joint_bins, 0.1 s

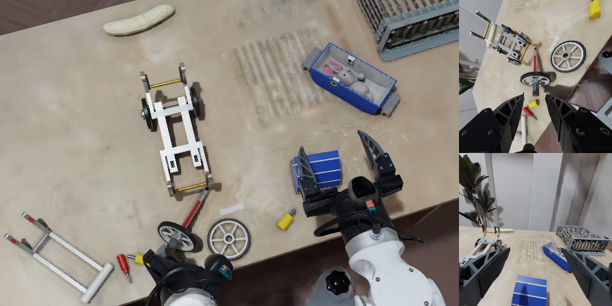R joints -116 -88 91 -124 -2 19 1, 447 -215 176, 98 -1 -20, 1 -100 8, 89. L joints 105 -90 -60 -123 97 54 -65, 364 69 83, 62 5 -78, -66 -50 -56, 37. Camera 175 26 1003, 35 -9 -93, -26 -97 0

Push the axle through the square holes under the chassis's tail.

128 128 128 128 128 128 128 255 130 130 130 136 119 124 150 106
